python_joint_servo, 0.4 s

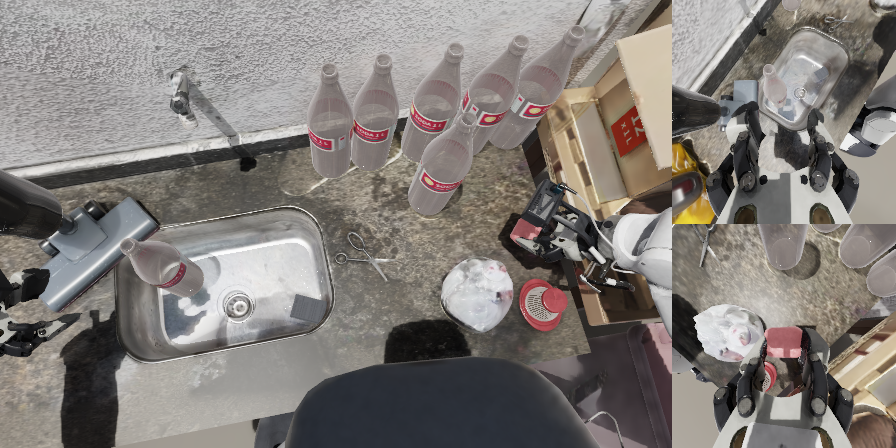R joints -96 -21 110 -114 -10 -33 69, 386 -335 263, 38 46 -80, 77 -64 -1, 44. L joints 120 -30 -151 -108 -20 -54 -83, 323 417 392, 47 -60 -64, -79 -62 0, 62. Camera 190 30 1053, 30 -3 -95, -10 -99 0
right.servo_j([-1.675, -0.360, 1.919, -1.982, -0.169, -0.573, 1.201])
right.gripper.move(0.044)
left.servo_j([2.089, -0.525, -2.641, -1.885, -0.351, -0.937, -1.445])
left.gripper.move(0.062)

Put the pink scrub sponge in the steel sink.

right.servo_j([-1.011, -0.280, 1.348, -2.069, -0.012, -0.464, 1.344])
right.gripper.move(0.040)
left.gripper.move(0.064)
